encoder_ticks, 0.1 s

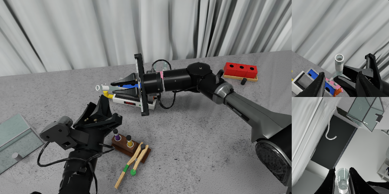R joints 19 113 -94 90 61 43, 385 79 209, 10 98 -17, -85 -1 -52, 13. L joints -54 64 -40 -69 -43 17, 315 126 241, 99 -17 1, -13 -74 66, 37. Camera 8 50 657, 60 -8 -80, -14 -99 0
2269,3337,979,3069,2739,2535,13,1439,2778,1593,1261,1564,2246,37

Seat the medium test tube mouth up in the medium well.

2269,3337,978,3069,2746,2530,0,1439,2778,1593,1261,1564,2246,37
